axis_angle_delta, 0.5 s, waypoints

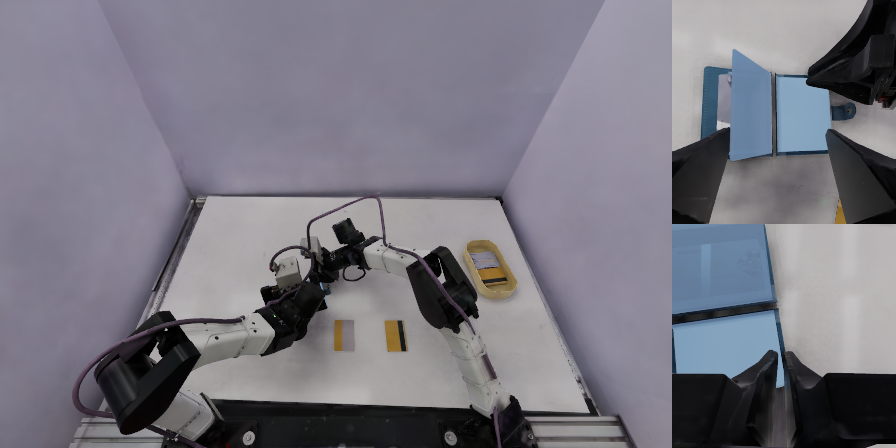R 404 98 21, -4 85 -53, 100 8 4, 5. L 316 130 66, 85 12 -51, 22 -96 14, 91. Camera -121 20 857, 66 1 -75, 0 -100 -1

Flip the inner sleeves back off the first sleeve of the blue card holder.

right position: 0.2 -1.7 4.6; rotation: -0.39 0.27 0.88 11.7; gripper: 0.4
left position: 0.2 -0.2 0.3; rotation: -0.66 -0.13 0.74 2.3; gripper: 6.8
